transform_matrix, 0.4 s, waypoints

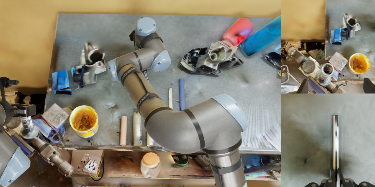R 741 -55 14, 0 0 -100, 26 -97 0, 8. L 377 317 421, 48 2 -88, 2 -100 -1, 88. Camera -7 -52 1349, 43 1 -90, 2 -100 0
right matrix: 0.966 0.260 -0.001 0.741 0.260 -0.966 0.003 -0.055 0.000 -0.003 -1.000 0.014; gripper: 0.008
left matrix: 0.875 0.019 0.483 0.377 0.012 -1.000 0.018 0.317 0.483 -0.010 -0.875 0.421; gripper: 0.088

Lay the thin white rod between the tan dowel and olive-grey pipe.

right matrix: 0.965 0.262 0.000 0.740 0.262 -0.965 0.003 -0.056 0.001 -0.003 -1.000 0.089; gripper: 0.000
